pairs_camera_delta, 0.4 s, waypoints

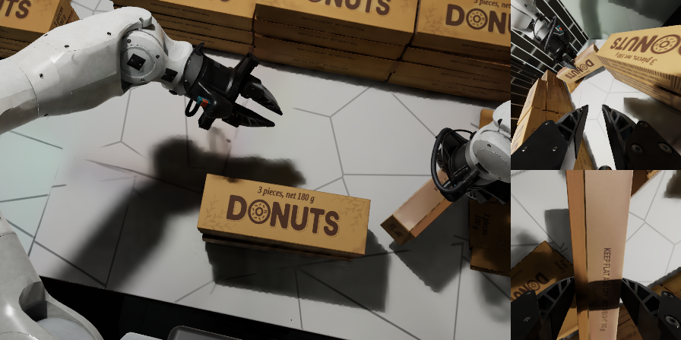R 351 9 966, 2 23 97, -66 -72 18, 52. L 26 -93 937, 79 38 47, -59 67 45, 22. Camera 1073, 0 -26 -96

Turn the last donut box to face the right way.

R: position x=-40 y=-50 z=+28 rotation rx=-0.4 ry=+8.0 rz=+28.1 grip=-11 | L: grip=-1
